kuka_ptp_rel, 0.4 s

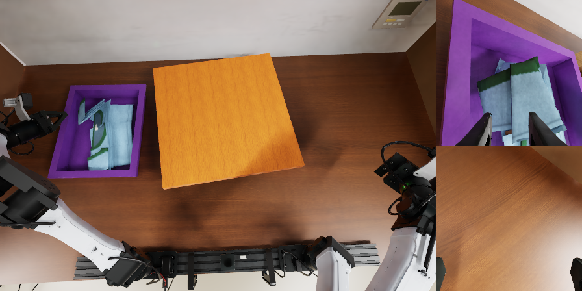R joints -47 52 46 -35 -3 -3, 199 -459 218, 55 -53 -65, -69 -72 0, 95. L joints 47 140 118 -51 57 27, 461 526 107, 71 -48 -52, -10 -80 59, 29. Camera 66 28 794, 36 -2 -93, -4 -100 0

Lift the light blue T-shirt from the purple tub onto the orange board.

L: PTP_REL {A1 -2.47, A2 0.27, A3 -1.97, A4 3.93, A5 -2.05, A6 -3.46}
